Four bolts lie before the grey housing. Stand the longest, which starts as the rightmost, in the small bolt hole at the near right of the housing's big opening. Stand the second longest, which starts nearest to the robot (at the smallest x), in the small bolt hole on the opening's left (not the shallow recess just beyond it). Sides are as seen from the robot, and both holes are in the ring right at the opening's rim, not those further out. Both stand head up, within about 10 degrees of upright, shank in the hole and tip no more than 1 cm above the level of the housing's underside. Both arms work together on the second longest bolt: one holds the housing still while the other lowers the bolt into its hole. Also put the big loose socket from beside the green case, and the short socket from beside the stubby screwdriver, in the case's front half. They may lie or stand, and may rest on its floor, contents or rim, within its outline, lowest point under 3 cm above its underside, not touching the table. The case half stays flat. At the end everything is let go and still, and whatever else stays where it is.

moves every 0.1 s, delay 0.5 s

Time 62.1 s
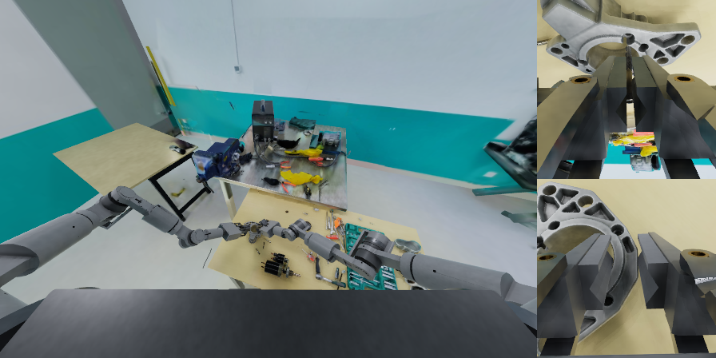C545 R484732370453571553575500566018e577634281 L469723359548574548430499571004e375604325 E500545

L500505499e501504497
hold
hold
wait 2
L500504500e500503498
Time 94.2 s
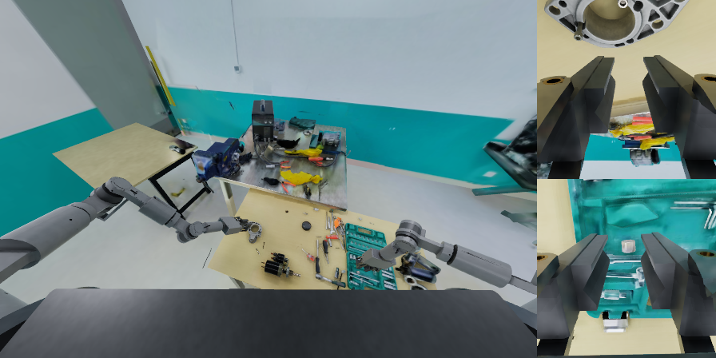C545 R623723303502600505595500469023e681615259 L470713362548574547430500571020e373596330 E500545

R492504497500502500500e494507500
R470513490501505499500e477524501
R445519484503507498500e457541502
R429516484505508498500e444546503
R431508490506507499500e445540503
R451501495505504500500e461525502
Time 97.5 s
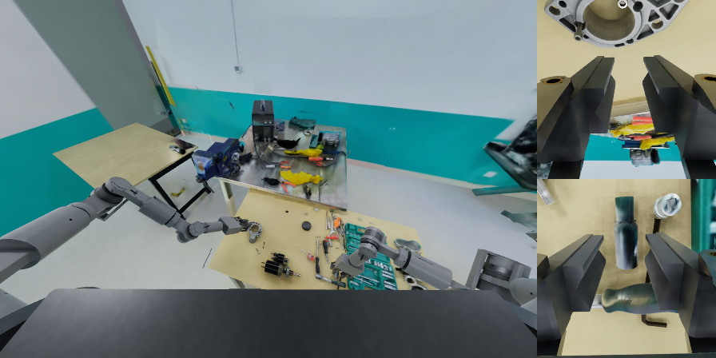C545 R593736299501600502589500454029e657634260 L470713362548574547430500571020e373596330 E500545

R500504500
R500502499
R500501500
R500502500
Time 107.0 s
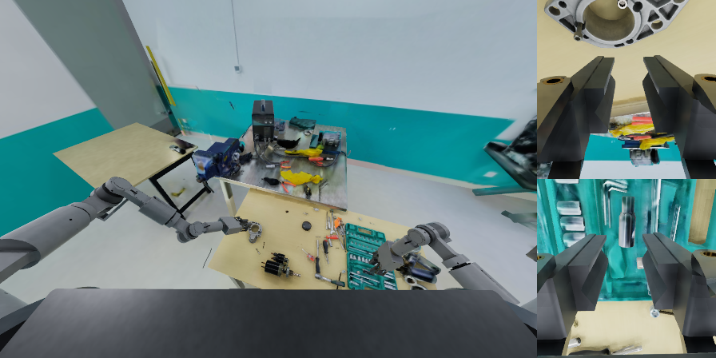C545 R633720302502600499468500405025e662628234 L470713362548574547430500571020e373596330 E500545

hold
hold
hold
hold
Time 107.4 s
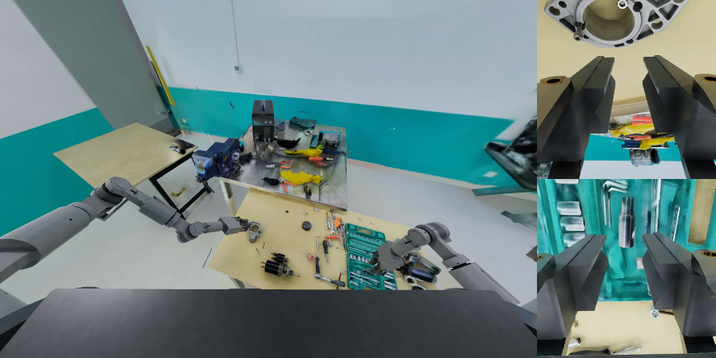C545 R633720302502600499468500405025e662628234 L470713362548574547430500571020e373596330 E500545

done
